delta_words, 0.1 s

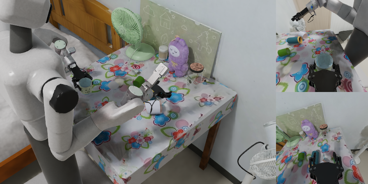R 116 829 932, 56 41 72, 70 23 -68, 70. L -274 926 1065, 58 39 -71, -78 4 -62, 62. Camera 1000, 0 68 74, 100 0 0

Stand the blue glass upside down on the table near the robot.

R left 13 down 6 away 18 tipnear 1 tipleft 1 L left 4 down 5 near 1 tipnear 3 ccw 1 tipright 1 close 41
